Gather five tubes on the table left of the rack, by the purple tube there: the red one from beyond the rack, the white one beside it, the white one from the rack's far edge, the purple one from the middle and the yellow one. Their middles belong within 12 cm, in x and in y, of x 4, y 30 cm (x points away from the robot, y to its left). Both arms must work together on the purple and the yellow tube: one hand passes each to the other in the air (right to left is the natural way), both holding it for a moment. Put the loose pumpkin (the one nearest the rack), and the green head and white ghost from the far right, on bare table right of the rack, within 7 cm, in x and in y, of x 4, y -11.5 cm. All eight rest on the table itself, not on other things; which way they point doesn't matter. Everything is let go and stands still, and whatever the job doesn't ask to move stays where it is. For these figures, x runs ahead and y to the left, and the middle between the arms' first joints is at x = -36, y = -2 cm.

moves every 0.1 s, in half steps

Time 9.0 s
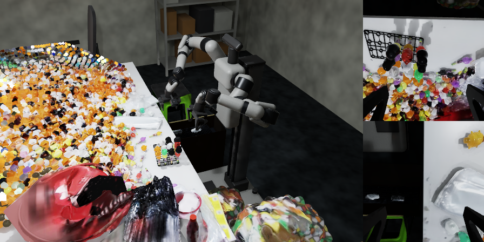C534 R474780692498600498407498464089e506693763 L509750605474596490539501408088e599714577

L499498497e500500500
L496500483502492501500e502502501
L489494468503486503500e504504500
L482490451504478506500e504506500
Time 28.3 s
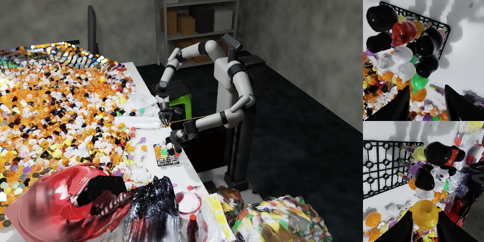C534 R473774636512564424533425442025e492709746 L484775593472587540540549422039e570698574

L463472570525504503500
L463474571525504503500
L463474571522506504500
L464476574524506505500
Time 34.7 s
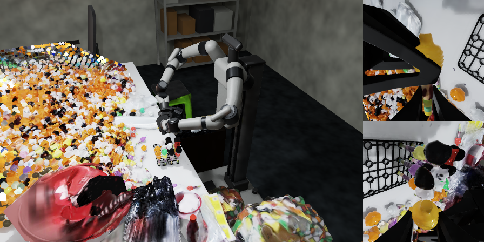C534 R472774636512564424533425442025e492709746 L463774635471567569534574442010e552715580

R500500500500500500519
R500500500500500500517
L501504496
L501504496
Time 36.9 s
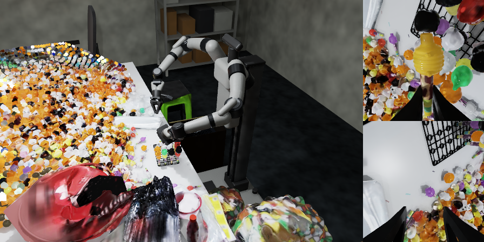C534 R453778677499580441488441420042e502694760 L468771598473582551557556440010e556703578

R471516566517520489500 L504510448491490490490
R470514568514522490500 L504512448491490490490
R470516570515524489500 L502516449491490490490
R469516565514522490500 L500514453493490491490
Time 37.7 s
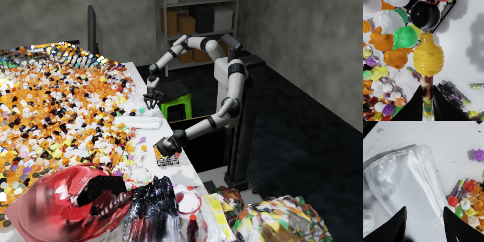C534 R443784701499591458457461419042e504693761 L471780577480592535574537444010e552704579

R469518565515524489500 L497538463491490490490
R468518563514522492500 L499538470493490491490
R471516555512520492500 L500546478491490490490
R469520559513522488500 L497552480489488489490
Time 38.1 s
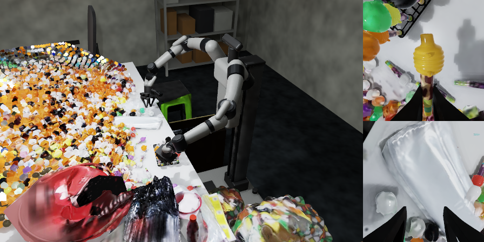C534 R437788713499594467443472423042e503694761 L471789571485595527580528447010e548708581

R470518557514522490500 L496546482491488490490
R473518556512522490500 L498550489493490491490
R473518556513522488500 L494554493494490493490
R473518556512520490500 L496554499496492494490
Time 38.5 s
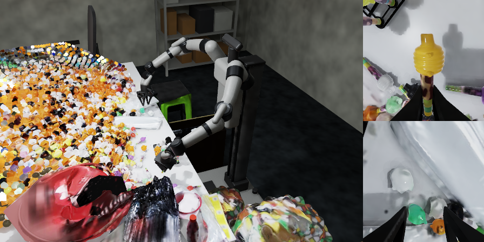C534 R432791723502597474431483429042e501697759 L471798568489597522585520451010e545712583

R479516545509514493500 L497544501
R482514536504508495500 L496530499
R484512530503506497500 L495524502
R489512528503504497500 L496520505
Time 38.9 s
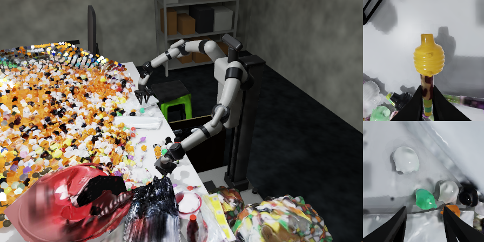C534 R427793731503598478425488435042e499700758 L472806567492598519586516452010e542717585

R494510521 L495518507
R495508519503502497500 L493512506
R496506518 L493508506
R496504516 L493506506
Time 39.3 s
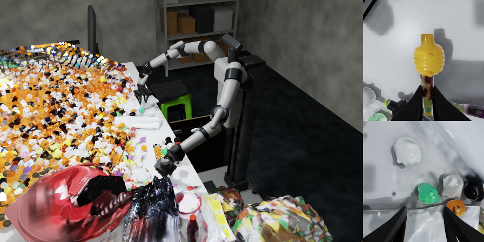C534 R425795734504598479424489436042e498702757 L471808567492598519586516452010e541720586

R497504514 L495506502
R498506516504502500500 L495506502
R497506514 L496508505
R497504514 L496506505
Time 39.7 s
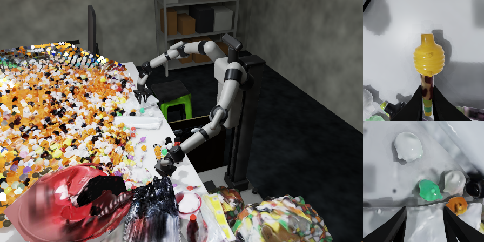C534 R425795735504598479424490436042e497703756 L471810567492598519586516452010e540721587

R500504513 L496502505
R501502509 L495500502
R500500506 L495498502
R500500506 L495498502
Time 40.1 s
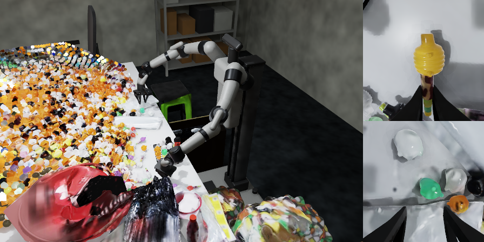C534 R425795736504598480423490437042e497703756 L471810567492598519586517452010e540721587

R500500506 L496498500
R502502505 L497498503
hold
hold
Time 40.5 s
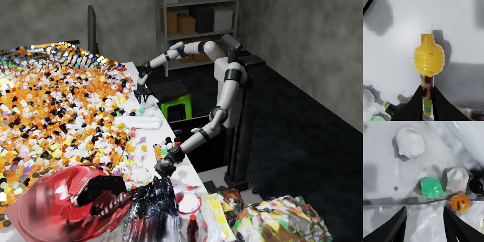C534 R425796737504598480423490436042e497703756 L471810567491598520586518452010e540721587

hold
hold
R499500502501500498506 L500500500498500499518
R499500502501500498506 L500500500498500499518
L501502498498500499516
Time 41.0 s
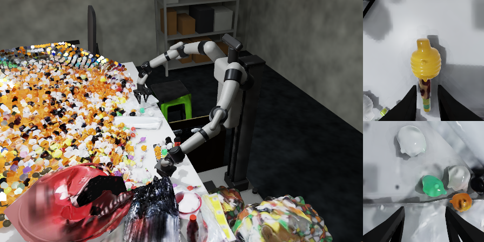C534 R425795737505598481423491437047e497703756 L471811568492598520586517452024e540722587

R501500496
hold
hold
hold
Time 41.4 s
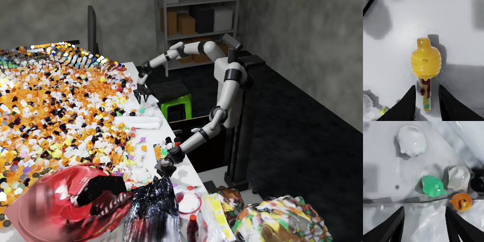C534 R425795737505598481423491437047e497703756 L471811568492598520586517452026e540721587

R497502490498510499500 L499474502500498500500
R494504483496520499500 L497448501500496500500
R495506479496524499500 L494436487496480499500
R495504485496524499500 L493440478493464495500
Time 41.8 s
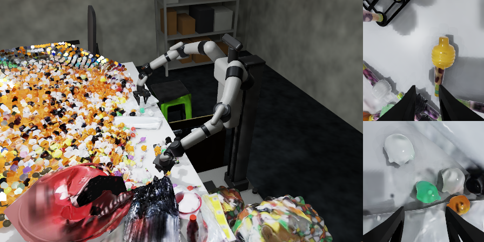C534 R424797734504598479416492447047e497703756 L468802570488597520590519462026e544714584

R495506490494524498500 L493456489494462493500
R495506496496526500500 L488464493494462493500
R498512499496526500500 L479476499496464492500
R498512499496526499500 L473484503496464492500
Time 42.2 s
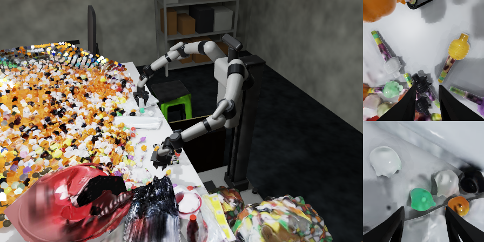C534 R423799732501597475408491462047e498703756 L464796568487598513598515489026e548708582

R497512501496528499500 L467494507496462494500
R502516501496526499500 L463502518498466493500
R503520503496524499500 L462506522500466494500
R502520505496524499500 L460504521500466496500
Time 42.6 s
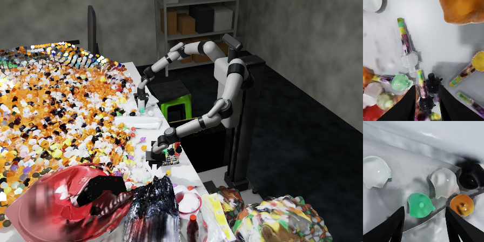C534 R422802731497596473403491479047e498704757 L457796570487599508598512515026e544708584

R500514504498516499500 L479502511500478496500
R501518503500506500500 L484500509501488496500
R499522502 L484498503501488496500
R501526503 L483498504499488497500
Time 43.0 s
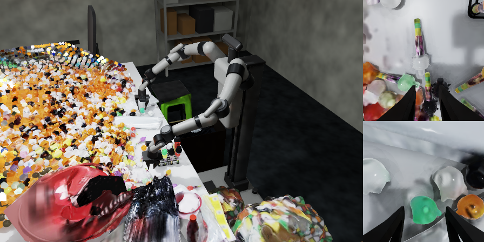C534 R424806732497596473402492484047e498706756 L453796571487599506596511527026e541709587

R499522502 L486500510499492497500
R496514499 L489500507501494498500
R496510499 L492500504501494498500
R498510499 L496500500501494496500
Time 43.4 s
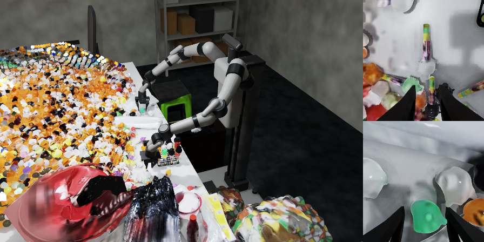C534 R424809732497596473402493484047e497708756 L450796572487599505594511531026e538710588

R497510501 L495502502501494496500
R496510500 L492500504501494498500
R496510499 L496500505
R498506499
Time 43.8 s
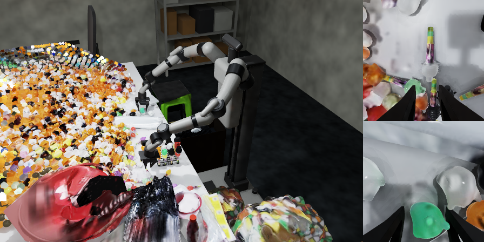C534 R424811732497596473402493484047e497710755 L449796572487599505594511534026e537710589

hold
hold
R496498500
R496498500
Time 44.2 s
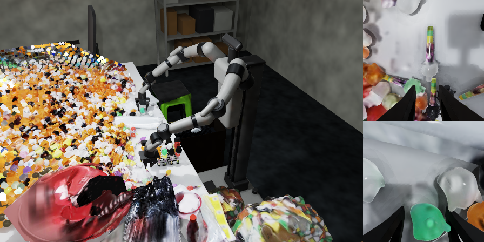C534 R424811732497596473402492484047e497710755 L449796572487599505594510534026e537710589

hold
hold
hold
R500500500500500500460 L500500500498500499519
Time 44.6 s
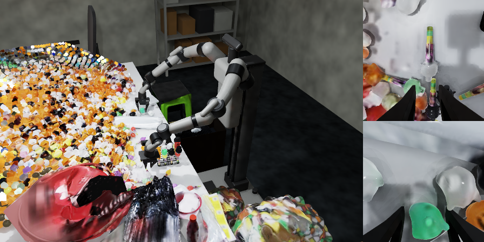C534 R423811732497596473402492484040e497710755 L449796572488599505593510534029e537711589

R500500500500500500460 L500500500498500499519
R500500500500500500467 L499502502501500498511
R500500500500500500470
R500500500500500500470
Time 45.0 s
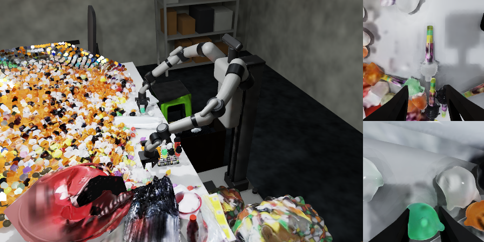C534 R423811732497596473402492484031e497710755 L449796572489599505593509535042e536711590

R500500500500500500470
L500524500
L500544500
L501544503
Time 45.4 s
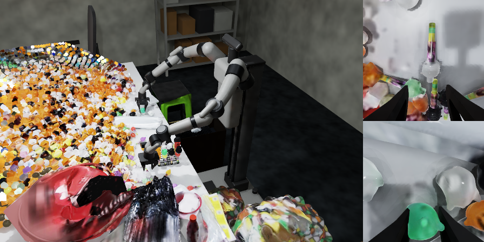C534 R423811732497596473402492484031e497710755 L449800571489599504593509535042e535713591

L502542507502502501500
L495530502
L496528500
L497524503
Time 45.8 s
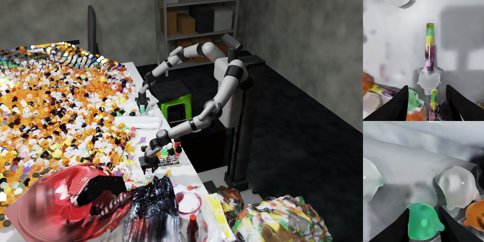C534 R423811732496596473402492484031e497710755 L449806571489599505594509534042e533716593

L498522506
L499518504
L497514501
L495514502
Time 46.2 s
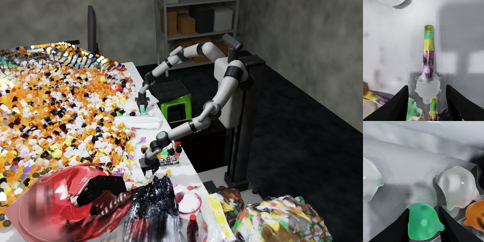C534 R423811732496596473402492484031e497710755 L449808571489599505594509534042e532718594

L497514503
L499514504
L497512501
L498506499
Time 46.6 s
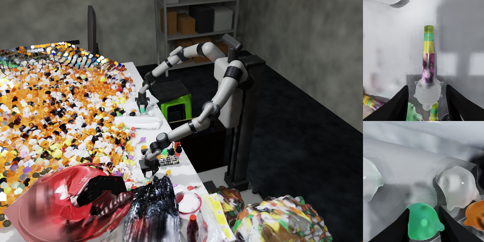C534 R423811732496596473402492484031e497710755 L449811571489599505594509534042e531719595

L497504501
L497502501
L497502503
L497502501
hold
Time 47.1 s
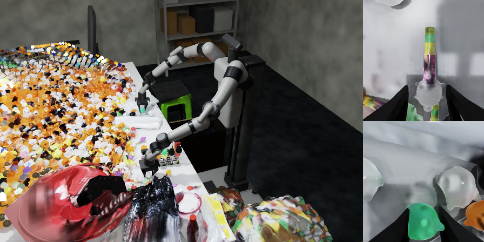C534 R423811732496596473402492484031e497710755 L449811571489599505594509534042e531719596

hold
hold
hold
hold
L500500500500500500460
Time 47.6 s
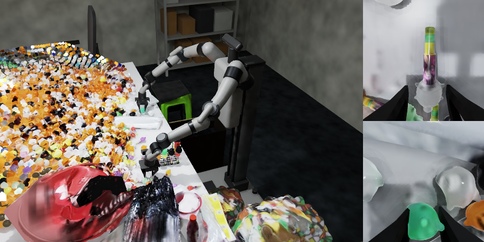C534 R423811732496596473402492484031e497710755 L449811571488599505594509534035e531719596

L500500500500500500460
L500500500500500500472
L500500500500500500475
L500500500500500500475
L500500500500500500475
R501478498
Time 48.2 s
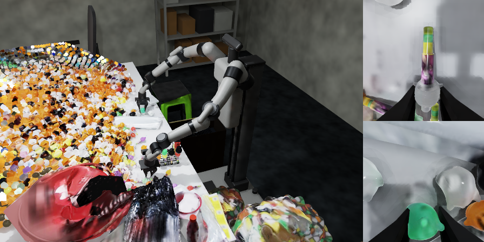C534 R423811732496596473402492484031e497710755 L449811571488599505594509534026e531719596

R501454498
R509436488500498500490
R518432485501498498490
R523448483501496498490
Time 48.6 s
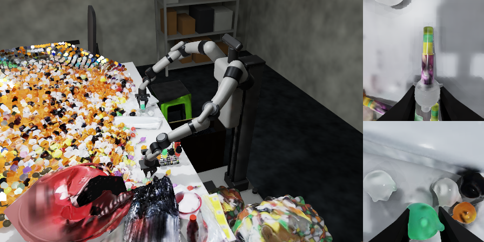C534 R425800727496596472402490480031e499702758 L449811571488599505594509534026e531719596

R528466470501494498490
R541480460503492499490
R544486450501490498490
R540490451500490500490
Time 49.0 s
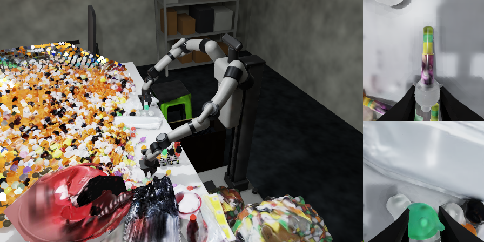C534 R432797718500596472404492473031e501697760 L449811571488599505594509534026e531719596

R537492454502492501490
R542496452500490500490
R542498450500488500490
R542498452502490501490
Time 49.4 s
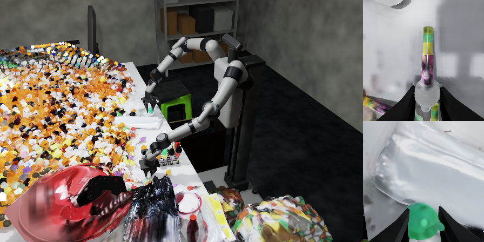C534 R440795707502596471406491466031e502695760 L449811571488599505594509534026e531719596

R542498452502490501490
R541498447502488501490
R543500443502488501490
R544500440500488500490
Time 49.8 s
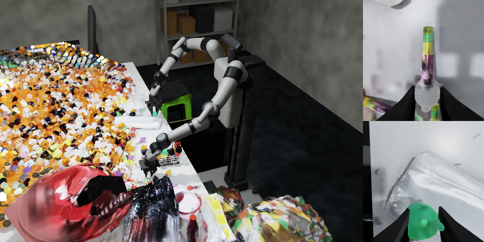C534 R450795696504596472410491458031e501695758 L449811571488599505594509534026e531719596

R543500441500488500490
R543502443502488501490
R543502443502488501490
R543514443500488500490
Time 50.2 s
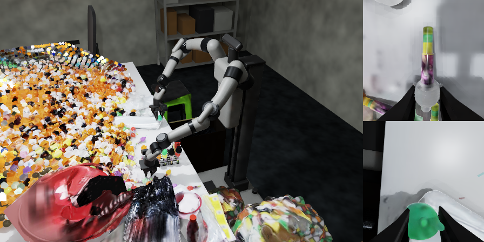C534 R457796685506596473413491451031e500696756 L449811571488599505594509534025e531719596

R539524446500488500490
R538528455501488498490
R532522471501492498490
R516526487
